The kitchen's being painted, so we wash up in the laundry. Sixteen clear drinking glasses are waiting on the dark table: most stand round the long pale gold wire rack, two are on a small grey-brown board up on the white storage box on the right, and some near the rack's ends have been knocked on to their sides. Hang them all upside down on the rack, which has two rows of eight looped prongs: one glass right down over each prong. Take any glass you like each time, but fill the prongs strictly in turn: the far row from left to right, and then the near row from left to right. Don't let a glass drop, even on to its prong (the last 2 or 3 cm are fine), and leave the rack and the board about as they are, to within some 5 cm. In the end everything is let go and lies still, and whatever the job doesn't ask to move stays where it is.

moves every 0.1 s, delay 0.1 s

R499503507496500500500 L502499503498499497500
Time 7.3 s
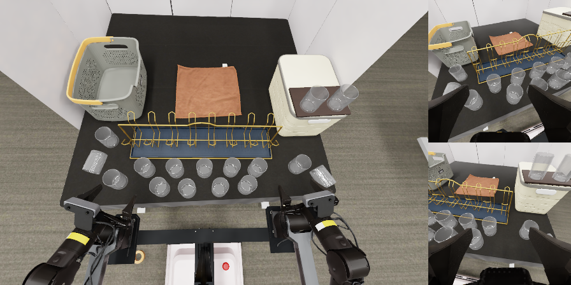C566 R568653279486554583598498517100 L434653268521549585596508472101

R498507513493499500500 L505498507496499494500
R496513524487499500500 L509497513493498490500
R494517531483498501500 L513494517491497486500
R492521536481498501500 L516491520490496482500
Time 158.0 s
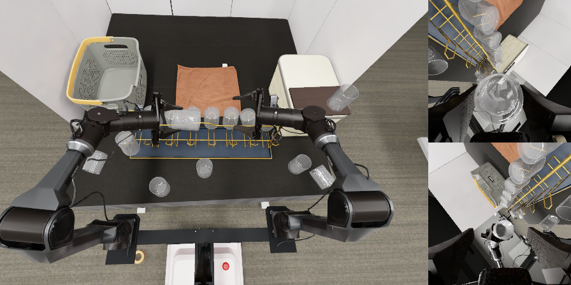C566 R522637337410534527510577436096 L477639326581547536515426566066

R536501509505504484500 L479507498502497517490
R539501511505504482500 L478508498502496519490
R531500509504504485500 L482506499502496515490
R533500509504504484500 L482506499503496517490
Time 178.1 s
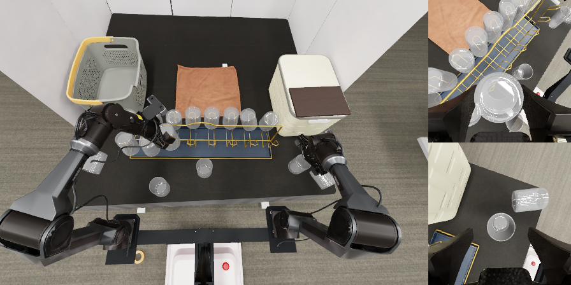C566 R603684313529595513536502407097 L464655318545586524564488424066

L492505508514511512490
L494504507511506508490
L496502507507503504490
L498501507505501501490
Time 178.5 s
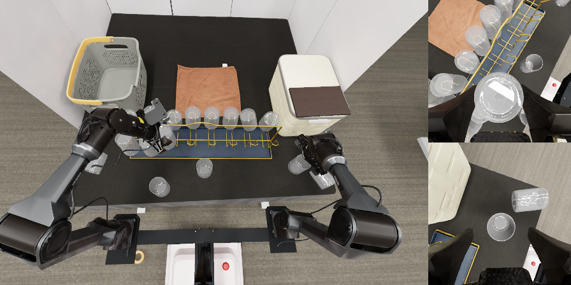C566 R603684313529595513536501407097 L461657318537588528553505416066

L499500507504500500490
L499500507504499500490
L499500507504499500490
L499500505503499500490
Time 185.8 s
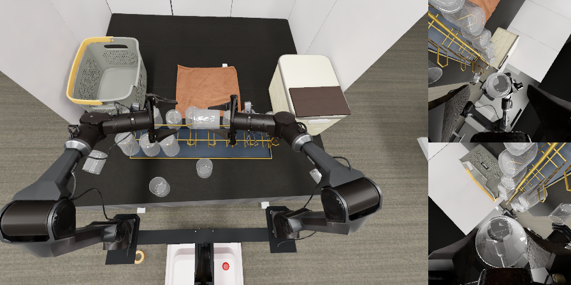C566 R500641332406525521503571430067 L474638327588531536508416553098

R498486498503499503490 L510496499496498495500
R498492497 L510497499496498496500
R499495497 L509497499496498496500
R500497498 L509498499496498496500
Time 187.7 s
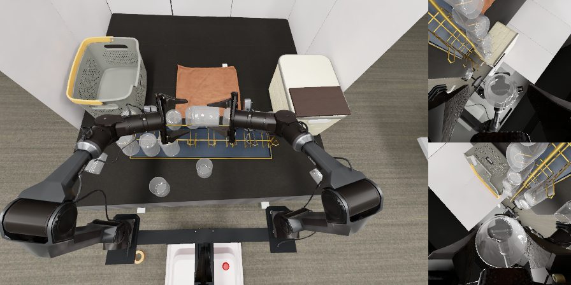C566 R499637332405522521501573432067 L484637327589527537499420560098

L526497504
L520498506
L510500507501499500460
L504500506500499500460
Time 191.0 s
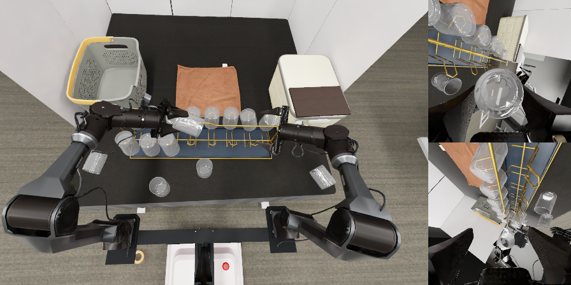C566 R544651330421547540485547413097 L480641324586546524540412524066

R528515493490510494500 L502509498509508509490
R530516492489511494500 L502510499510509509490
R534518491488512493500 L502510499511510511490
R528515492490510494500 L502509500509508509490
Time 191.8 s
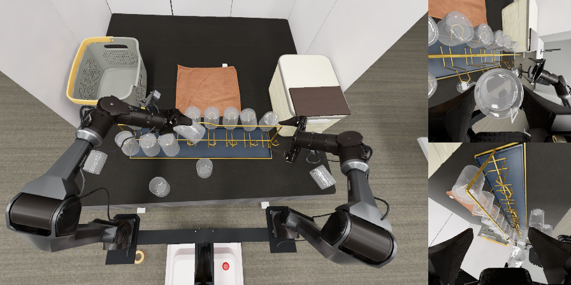C566 R564661326439567543468529410097 L481645321578560518561421495066

R536515490488513493500 L502510502511509510490
R531512492490511494500 L502509503510507509490
R533513491490512493500 L502509503511508509490
R537515490488512493500 L502509503512509510490
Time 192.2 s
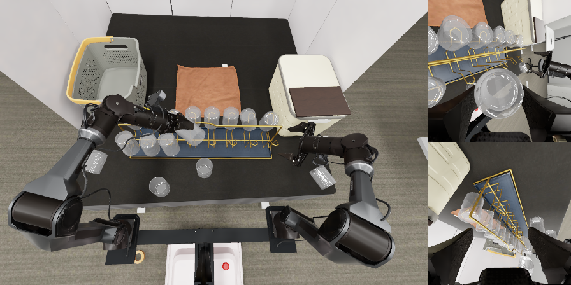C566 R575667322450576541457519412097 L482647320573567516568430479066

R533513492490510494500 L501508505511507509490
R535514491489512494500 L501508505511507510490
R538515488487513493500 L501509506513508510490
R533513490489511494500 L502508506511507509490
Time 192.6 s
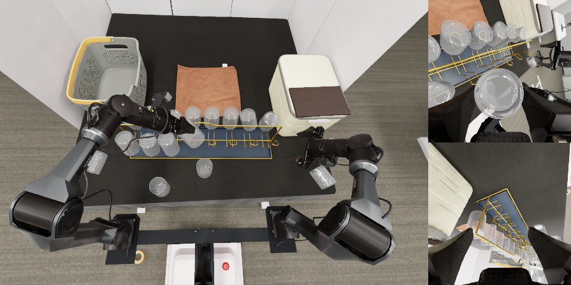C566 R584670319458583538449514415097 L482648319568572515572439467066

R536514490488512493500 L502508506512507509490
R538517489488513493500 L502507507513508510490
R534515491490512494500 L502506507512507508490
R536516490490512493500 L502506507512508509490
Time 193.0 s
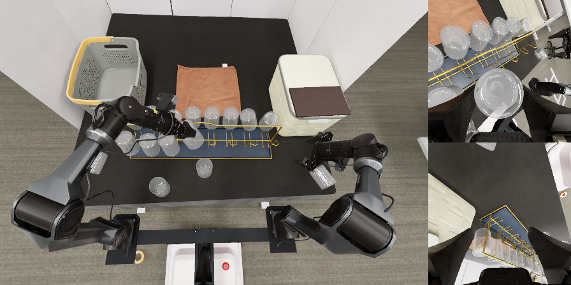C566 R594675315468589531439505421097 L482651318562577516573451453066

R540517490489514492500 L502507507513509510490
R536515492491512492500 L502506507512507509490
R538517490490512491500 L502506508513508509490
R540518489489513491500 L502506508514509509490
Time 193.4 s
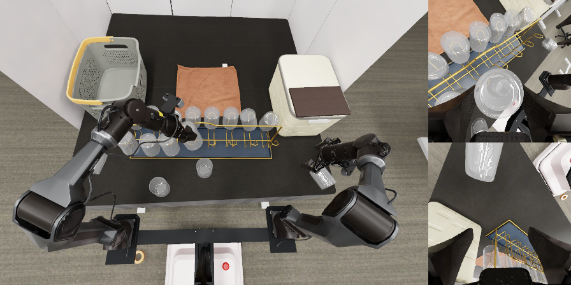C566 R605681311478595523429500430097 L482653318554582518572466439066

R536516490491512492500 L502504508513508508490
R536516490491512492500 L502504508512507508490
R535515490492511492500 L502503508512507508490
R533514491492511492500 L502502508512507507490
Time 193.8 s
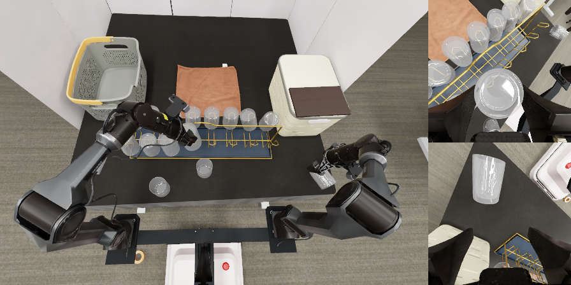C566 R614686307486598515421498439097 L482654318549585520568478430066

R527511493494508493500 L502501508510506505490
R524509494495507494500 L502501508510505504490
R521508495496506495500 L502501508510505504490
R520507495496505496500 L503501508509504504490
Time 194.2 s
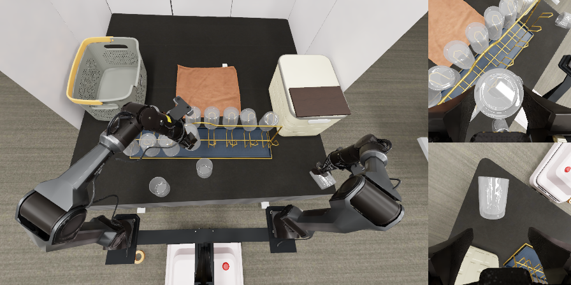C566 R622690304493599508415498447097 L482655318544587523564488424066

R518506496497504496500 L502501507508504504490
R516505496497504496500 L502501507507503503490
R515504497498504496500 L502500507507503503490
R515504497498503496500 L502500507508503502490
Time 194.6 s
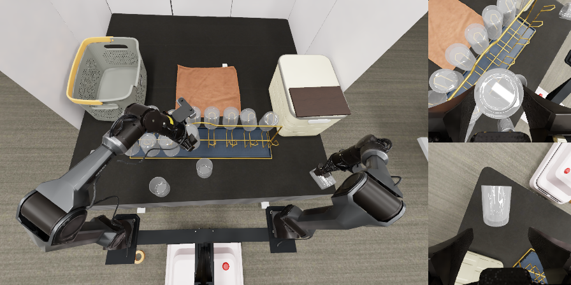C566 R626692303495600505413498451097 L482656318540588525560495420066

R513503498498502496500 L502500507507502501490
R511502499499501497500 L502501508509505504490
R509501499 L502502507511507506490
R507500500 L502502506510506505490
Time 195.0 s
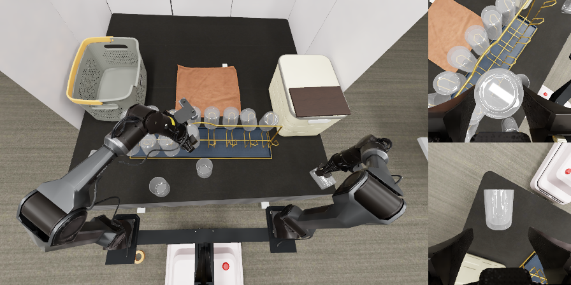C566 R628693302497600503412499453097 L483656318538588527556501417066

R507500500 L502501506507503503490
R507500500 L501500506505501501490
R506500500 L501499506504501500490
R504500500 L501499506504500499490
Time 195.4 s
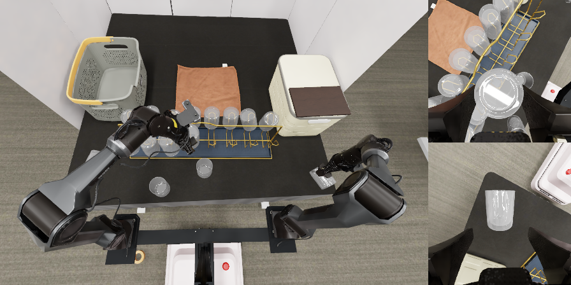C566 R628693302498600503412500453097 L483657318535589529553507415066

R502500500 L501499506504500499490
L501499505503500499490
L501499503
hold
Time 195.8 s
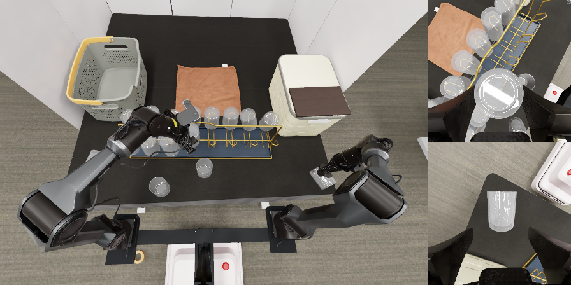C566 R629693302499600503412500453097 L483657320536588531553508416066

hold
hold
hold
R501500498503500502500 L499514501
R502500497506500504500 L498527502
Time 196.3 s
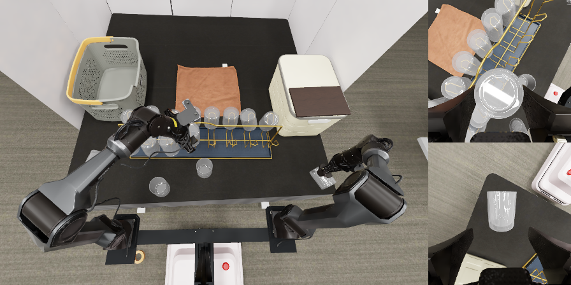C566 R630693302499600503411500454097 L483657320536587532553509416066

R503500495511499506500 L498539503
R501500495514499509500 L498543504
R498499497511499507500 L500532504
R498498497514498507500 L500530505
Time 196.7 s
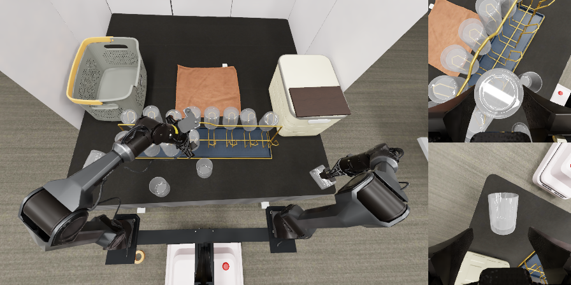C566 R632694300493599511411499455097 L482667320536587532551511415066

R499498495518498509500 L500531506
R500499493522498511500 L500528506
R499498493523498511500 L500524504
R497500493523498512500 L500515503499498499514
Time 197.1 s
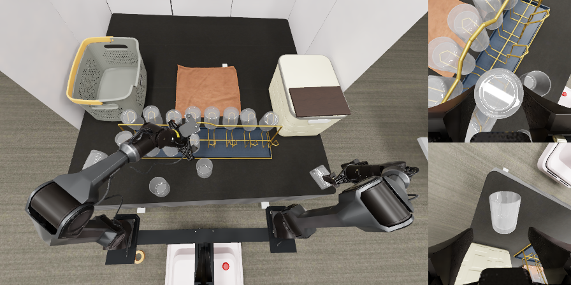C566 R634693298485595528410499455097 L482676321537587533551511415066

R495501493523497512500 L499509502499498499512
R495501494522497510500 L499497500499499499507
R495500495521498509500 L497489496497499500500
R494499499514498506500 L496480494496498500500
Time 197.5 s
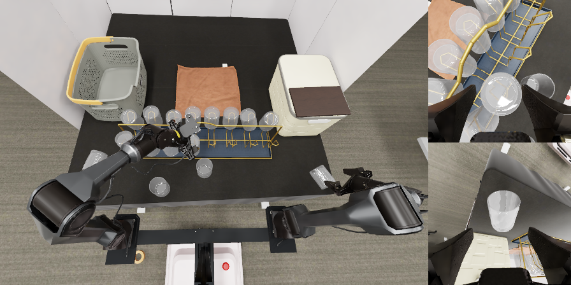C566 R635694294474583549411499455097 L483677322538586535551512415077

R494498502509499504500 L496475493495498500500
R494498504505499502500 L494474493491494497500
R494498504503499502500 L493474492488491495500
R494498504502499502500 L492479493484487491522
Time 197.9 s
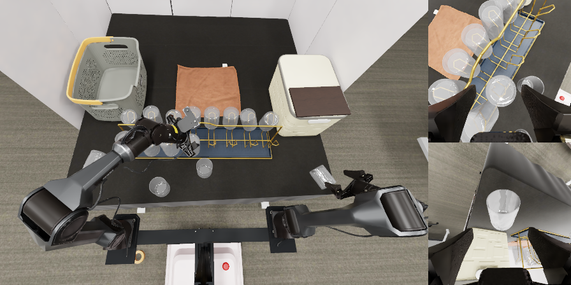C566 R635695293471577557411500454097 L483666321540585535553509416077

R494498503502499502500 L493484493482485489522
R495499503 L494489494480485487510
R496499503 L495492495480485486500
R498499502 L495493495480485486500
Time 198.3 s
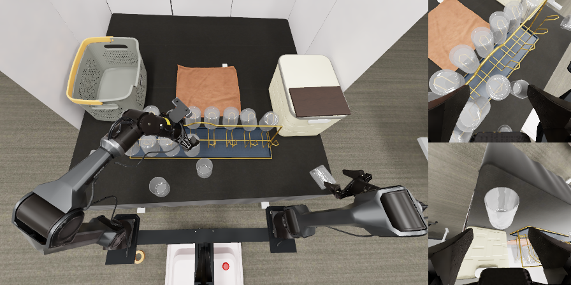C566 R634694294469576558411499454097 L482658321546583530566490425098

L495494496480485486500
L496494496480486485500
L496494496481486485500
L497494496481486485500
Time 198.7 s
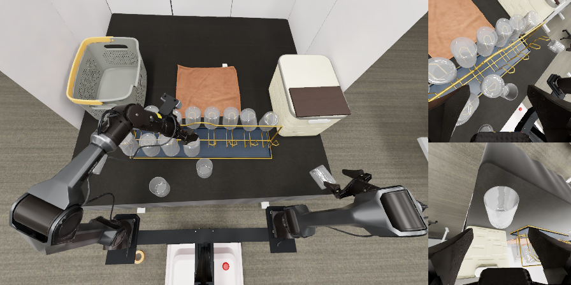C566 R633694294469575558411499454097 L480655321554580525573470439098

L496495496480486485500
L496497496480486485500
L496498496479487484500
L496498495479487484500
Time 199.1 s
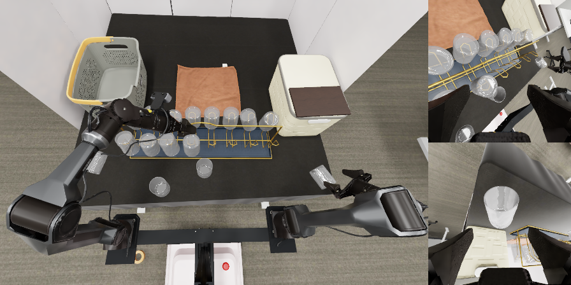C566 R633694294469575558411499454097 L479651322564573524575447459098

L496497495479488484500
L497497496479488484500
L497497496479488484500
L497497496479488484500
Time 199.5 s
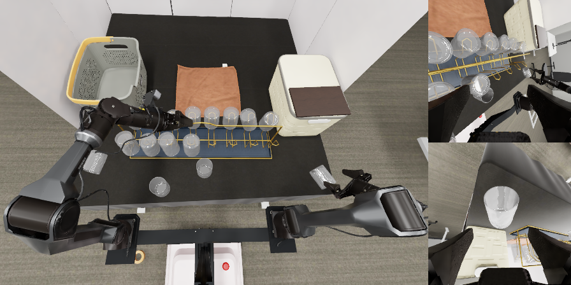C566 R633694294469575558411499454097 L478648323571566524570432478098

L496497496480488483500
L496496497480488483500
L497494497480488483500
L497494497480489483500
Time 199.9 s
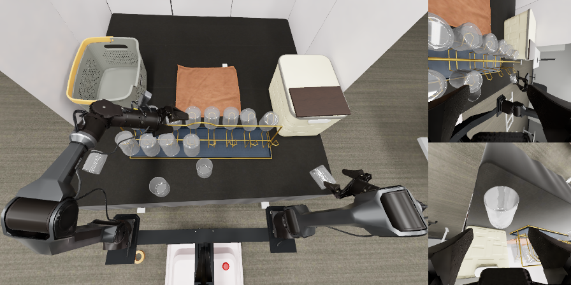C566 R633694294469575558411499454097 L476645324579556526557418504098

L497493498480489482500
L497493498480489482500
L498493498481489482500
L499493499481490481500
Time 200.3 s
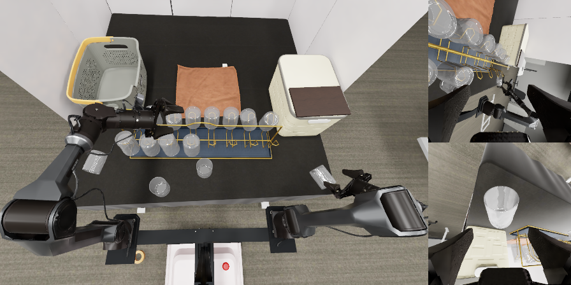C566 R633694294469575558411499454097 L474642325583546530540412526098

L499492499481490481500
L501492500481490481500
L503491500481490481500
L507493500484493484500
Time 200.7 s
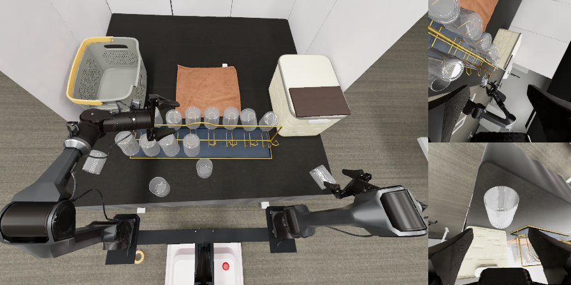C566 R633694294469575558411499454097 L474639327587536535518412545098

L509496500488495488500
L510499500492497491500
L511500499493499493500
L511500498493499494500
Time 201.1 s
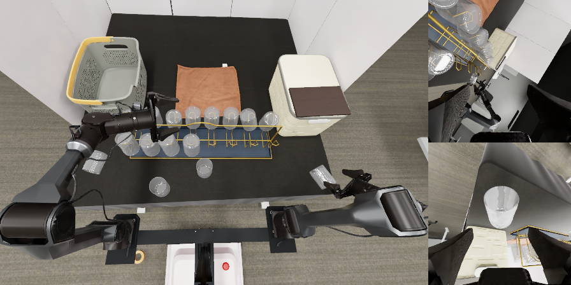C566 R633694294469575558411499454097 L475637328587530539506416553098

L511500498493499494500
L509501498494500494500
L507501497495501495500
L505502497496501496500
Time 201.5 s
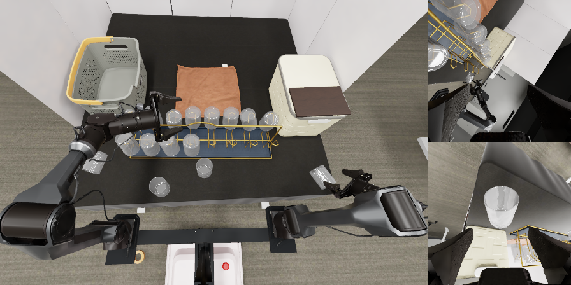C566 R633694294469575558411499454097 L478636328587528540501417556098

L503503497496501497500
L503504497496501497500
L503503497496502497500
L503503497496502497500
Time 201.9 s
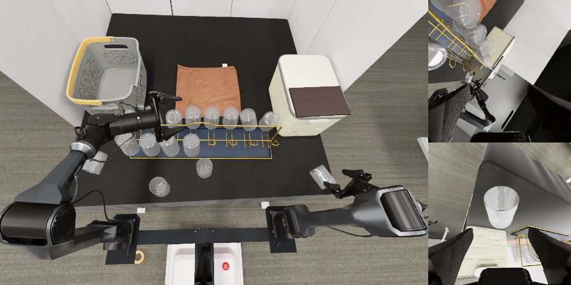C566 R633694294469575558411499454097 L478636329587527540500417556098

L503503497497502498500
L502503497498502498500
L502503498
L501502499
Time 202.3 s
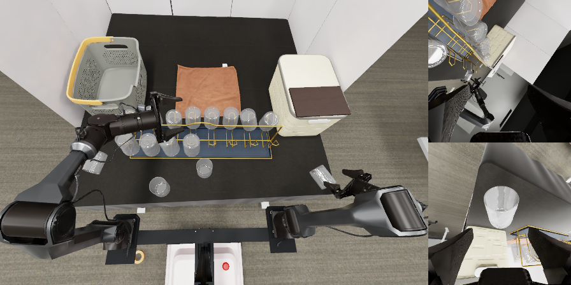C566 R633694294469575558411499454097 L479636328588526539499419558098

hold
hold
hold
hold
R499511501
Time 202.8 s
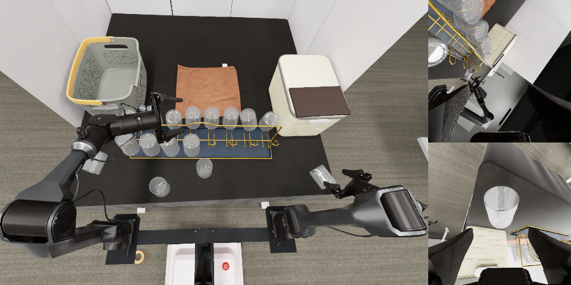C566 R633694294469575558411499454097 L479636328589526538498419559098

R499523502
R499533504500499500500
R500538504
R500535503
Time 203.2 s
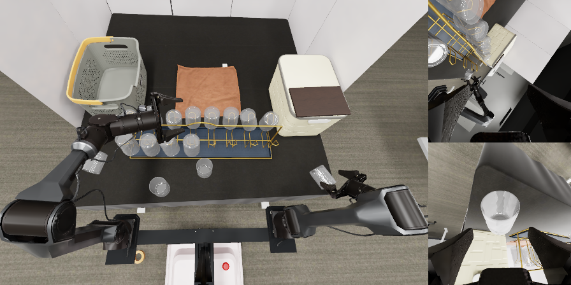C566 R632700295468575558412499453097 L479636328589526538499419559098

R501531501
R501524500
R502519500
R501512500500500500460
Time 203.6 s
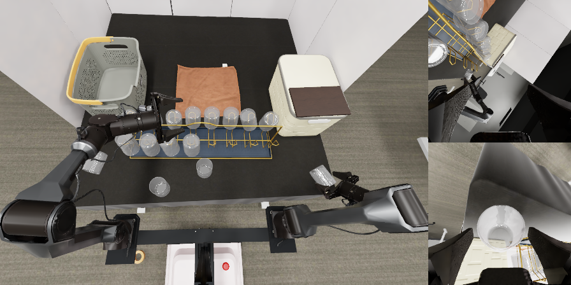C566 R632709296468575558412499453097 L479636328589526538499419559098

R501508499500500500460
R500505499500500500474
R500505499500500500492
R500505499500500500492
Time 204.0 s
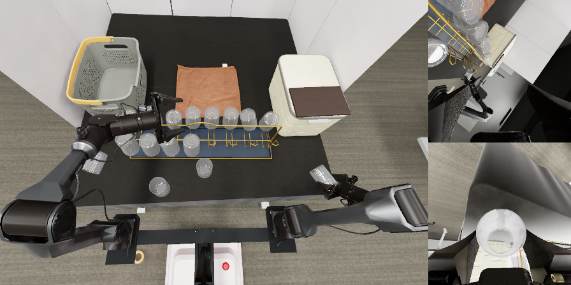C566 R632710296468575558412499453065 L479636328589526538499419559098

R500505499499500500492
R500495499
R500485499
R496473502500499500490
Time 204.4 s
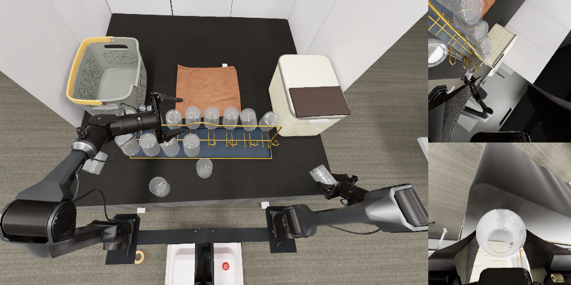C566 R632710296468575558412499453065 L479636328589526538499419559098

R492461506
R480450515502495499490
R471445522503493498490
R459446527503491498490
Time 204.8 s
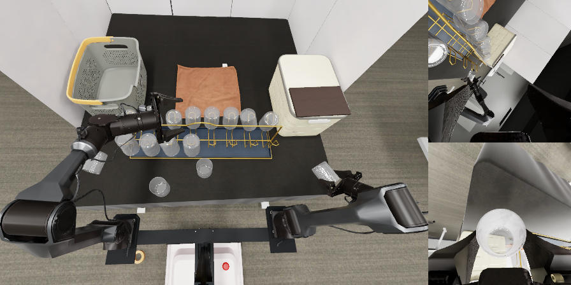C566 R630700298469576557413502451065 L479636328589526538499419559098

R452449530503490498490
R454458527503490498490
R459465523503491498490
R463470521503492498490
